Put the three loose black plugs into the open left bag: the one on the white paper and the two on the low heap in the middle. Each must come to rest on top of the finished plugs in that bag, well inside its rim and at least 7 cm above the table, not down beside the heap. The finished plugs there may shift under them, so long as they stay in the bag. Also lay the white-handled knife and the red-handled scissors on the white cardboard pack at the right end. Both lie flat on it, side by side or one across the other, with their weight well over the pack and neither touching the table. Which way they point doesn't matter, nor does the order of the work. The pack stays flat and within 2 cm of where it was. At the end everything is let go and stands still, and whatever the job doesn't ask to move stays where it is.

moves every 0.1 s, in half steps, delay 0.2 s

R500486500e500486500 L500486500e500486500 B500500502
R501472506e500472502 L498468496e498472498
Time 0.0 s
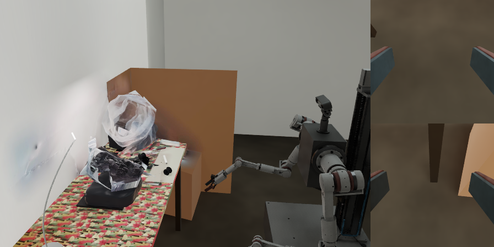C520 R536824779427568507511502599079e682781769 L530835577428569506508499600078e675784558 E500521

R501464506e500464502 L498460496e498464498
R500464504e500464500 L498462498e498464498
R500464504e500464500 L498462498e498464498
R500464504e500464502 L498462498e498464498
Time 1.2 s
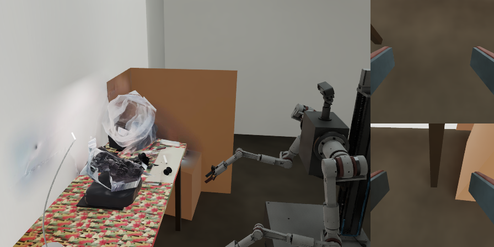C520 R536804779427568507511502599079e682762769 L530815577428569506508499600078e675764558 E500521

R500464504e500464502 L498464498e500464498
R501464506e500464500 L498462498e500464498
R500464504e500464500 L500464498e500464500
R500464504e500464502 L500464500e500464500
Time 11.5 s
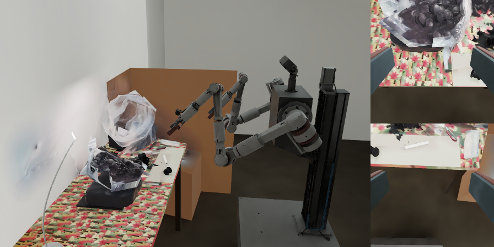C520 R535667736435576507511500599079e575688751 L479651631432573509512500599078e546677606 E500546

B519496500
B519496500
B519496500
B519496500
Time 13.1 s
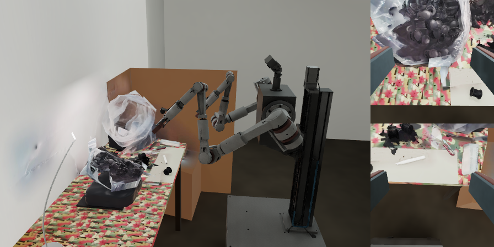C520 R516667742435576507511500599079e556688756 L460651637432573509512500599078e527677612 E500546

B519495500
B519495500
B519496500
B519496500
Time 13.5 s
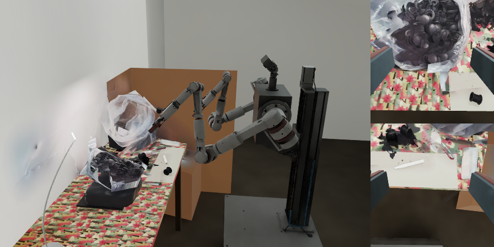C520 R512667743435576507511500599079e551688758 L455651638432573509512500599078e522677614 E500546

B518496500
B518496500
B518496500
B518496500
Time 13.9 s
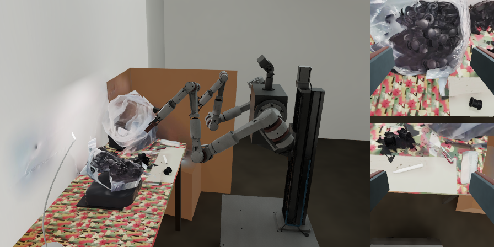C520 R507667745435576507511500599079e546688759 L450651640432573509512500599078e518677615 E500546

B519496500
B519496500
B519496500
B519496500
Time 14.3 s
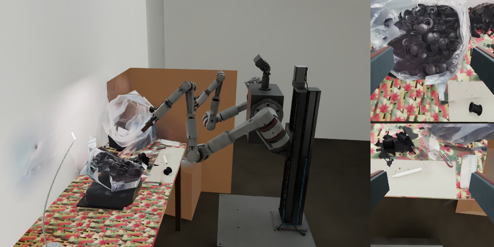C520 R502667746435576507511500599079e542688761 L446651641432573509512500599078e513677617 E500546

B519496500
B518496500
B518496500
B518496500
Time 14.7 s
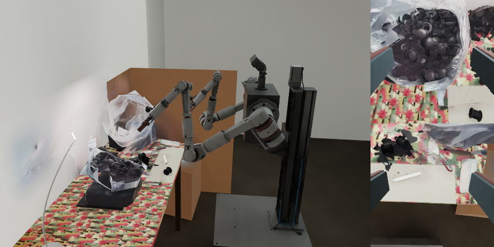C520 R497667748435576507511500599079e537688762 L441651642432573509512500599078e508677618 E500546

B519496500
B519496500
B519495500
B519495500
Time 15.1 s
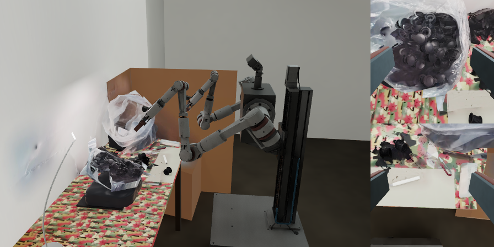C520 R493667749435576507511500599079e532688764 L436651644432573509512500599078e503677620 E500546

B518496500
B518496500
B518496500
B519496500
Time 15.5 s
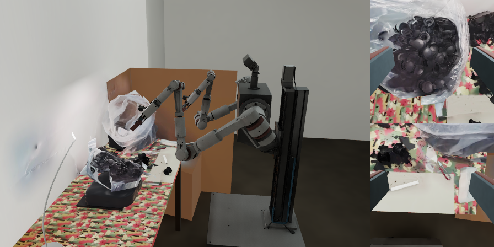C520 R488667751435576507511500599079e527688765 L431651645432573509512500599078e499677621 E500546

B519496500
B514497500
B509498500
hold
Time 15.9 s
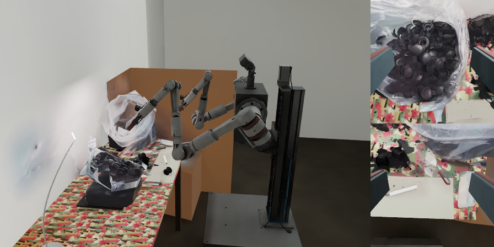C520 R483667752435576507511500599079e523688767 L426651647432573509512500599078e494677622 E500546

hold
hold
hold
R493522491496508497460 L504518518498508496484
R488546481493518491460 L508536533498516496484
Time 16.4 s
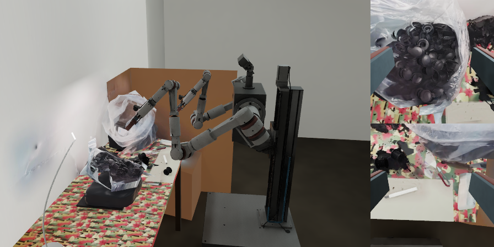C520 R482667752435576507511500599079e522689766 L425651647432573509512500599078e493677623 E500546

R485566472488530483467 L512560553495528495488
R480576464481542480487 L516578569493540493500e521546473
R482576464481546476500e528516462 L518582568493548491500e517544460
R482572466481546476500e517504470 L518582562489554491500
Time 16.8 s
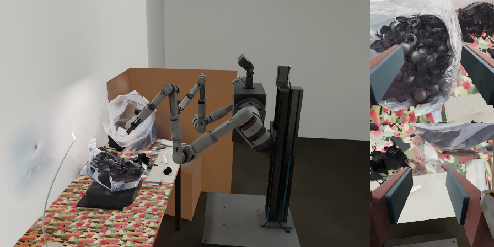C520 R478677748444582513531507595036e527694761 L427661656437575518529502596062e495682622 E500546

R480568470481546476500 L515578561491554491500
R484568468479546476500 L517574558491552491500
R486566467479546476500 L515572557491552491500
R486568467479548476500e499490488 L515572557491554491500e494500470
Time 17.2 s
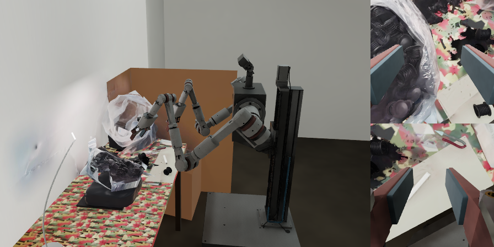C520 R474693741465592516565512575035e532696753 L431678672453581536566505575062e499689616 E500546

R484570468479548476500e492490501 L515572557491552491500e491492473
R481572476481546476500 L515574557489552491500
R485582474479544478500 L516578563491552491500
R488588471481540480500 L516582565491552491500
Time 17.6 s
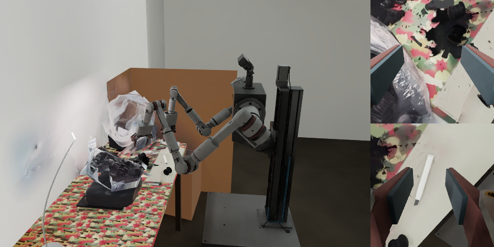C520 R469711734489599508592507539035e534695748 L435696686479587545593504535062e498689612 E500546

R494568483488524485500e499512522 L513584561491546491500
R499546492495508493500e495518539 L511580559493538493500
R497524506 L509560541496522497500
R500504502 L505540524498506498500e496494500
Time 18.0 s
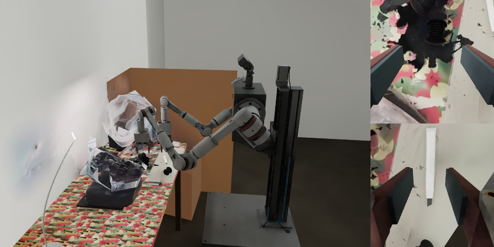C520 R467725730500600500598500519035e535695747 L438715699500590544600500500062e496686615 E500546

Re494504519 L503520512e495496493
Re494504519 L502504504
R497500504
hold
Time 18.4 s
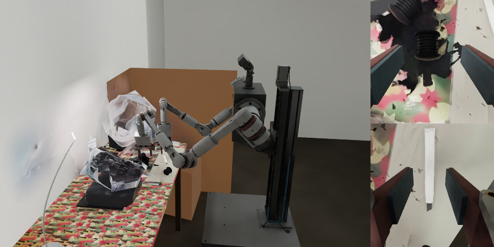C520 R468727729501600499598499520035e534696750 L440719705503590544600499496062e495685617 E500546

hold
hold
R503514490500498502500 L497520506500498500500
R504530481 L491540511500496502500
R506538483 L496548515
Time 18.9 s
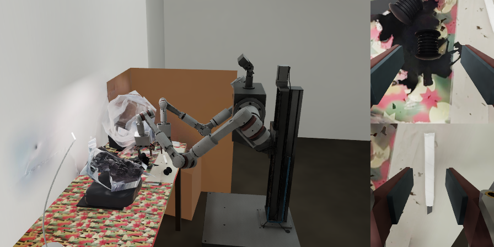C520 R467727730500600500598500519035e534697751 L439720705502590544600499497062e495685617 E500546

R504540485500498502500e505520528 L500546518
R503530492e497518539 L502534514e500500498
R501522506 L501524512e495494493
R500510504500500500464 L498512504498500500460
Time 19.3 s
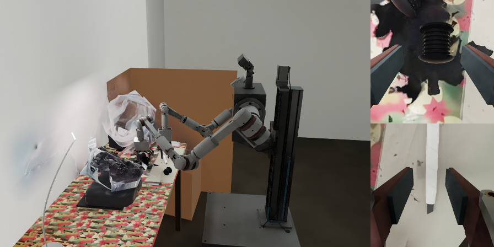C520 R468734725498600499598502521035e537700752 L437729707501590544600500499062e497687617 E500546

R500504500500500498464 L500504500498500500460
R500502500500500498478e489498522 L500500500500500500460
R500500500500500500488e490500521 L500500500500500500468
R498500504502500502488 L500500500500500500470
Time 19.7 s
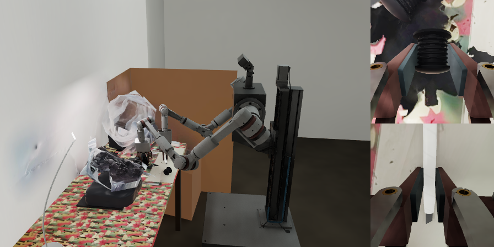C520 R468736726499600500598501521012e537701755 L438731709501590543600500498031e497687617 E500546

R500500500500500500488 L502500500500500500470
L500500500500500500470
hold
hold
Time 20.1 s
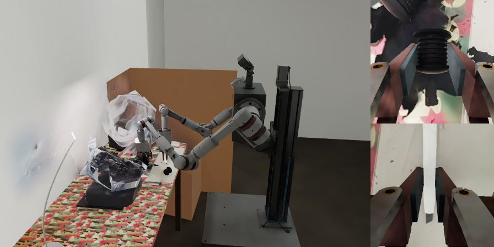C520 R468736726499600500598501521012e536701757 L438731709501590543600500498030e497687617 E500546

hold
hold
hold
R499476510500496500490 L497474492500496500490
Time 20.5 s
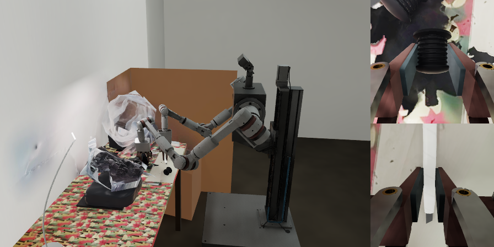C520 R468736726499600500598501521012e535701758 L438731709501590543600500498030e496687617 E500546

R500456520500492500490 L496450486500492500490
R499452557500476504490 L482424468500478502490
R501456593503458506490e477502589 L469406447500466500490
R499472607503452506490e481506607 L457408431502458502490
R499482607503446506490 L450416421502450502490
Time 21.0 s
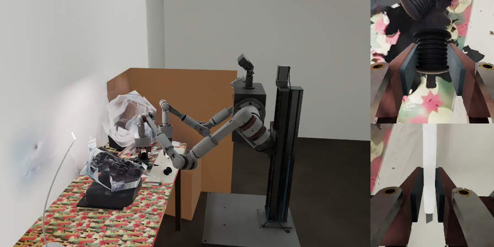C520 R469729734498600499593502536012e533701764 L436720704496590543599499511030e495685615 E500546

R503490604502446504490 L447430416500446502490
R502494600502446504490 L445434416500442502490
R502498602503446506490 L445442416500442500490
R501500607503446506490 L445448416500442502490
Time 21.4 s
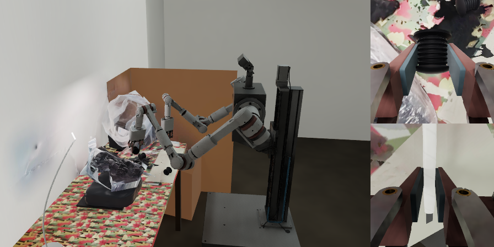C520 R469725759495600499565504576012e531702789 L423701684477590536584499555030e493682609 E500546

R503510606502452504490 L445452414500442502490
R505520604502456504490e536508582 L445456414500444500490
R505526574502470502490e533512554 L443458408500442500490
R503530542500486500490 L440460405500442502490
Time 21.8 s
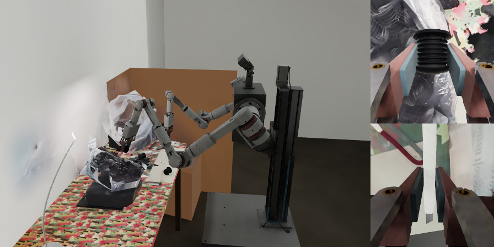C520 R470727781491600498529504596012e535703807 L411691665463590522551500586030e490678607 E500546

R500526520500492500490 L438470403500446502490
R501524510 L435476399500450500490
R500514504500500500514 L445500412500458500490
R502504500500500500512 L455518429500466500490
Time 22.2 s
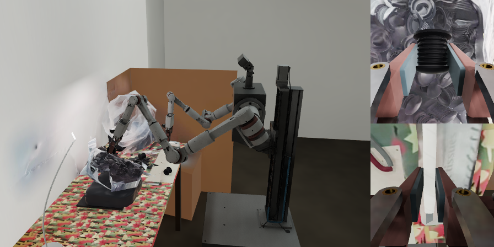C520 R470732786491600497523505597012e540705814 L399686646458590507515500599030e487672605 E500546

R500500500500500500510 L474526455500480500490
L487524477500492500490
L493524489
L497524492
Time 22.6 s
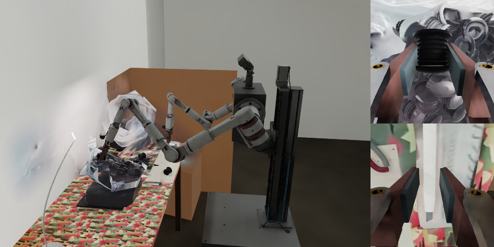C520 R470733787491600497523505597023e541706814 L390689633457590497494500600030e486670603 E500546

L500514496500500500524
L500506500500500500524
L500502500500500500521
L500500500500500500505
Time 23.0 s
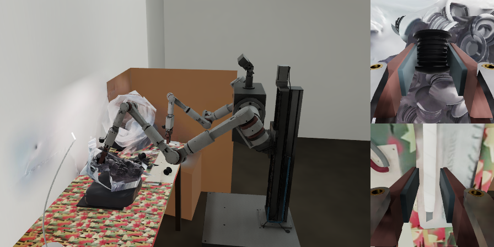C520 R470733787491600497523505597023e541706814 L390693632457590497493500600040e487672602 E500546

hold
hold
R500476496500496500519 L506474499
R497450492500492500519 L512448501
